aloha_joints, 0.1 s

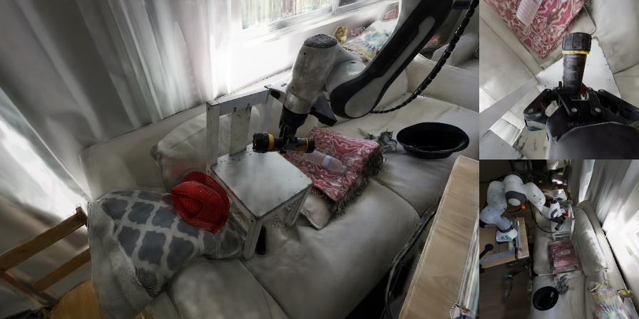R joints -32 39 29 -122 -54 163 -6, 597 25 331, 22 3 -98, -70 71 -13, 43. Camera 273 534 843, 53 -50 -69, -73 -68 -7
[-0.562, 0.683, 0.501, -2.126, -0.944, 2.849, -0.099, 0.50]

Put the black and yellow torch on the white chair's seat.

[-0.413, 0.732, 0.408, -2.054, -1.035, 2.916, -0.078, 0.03]
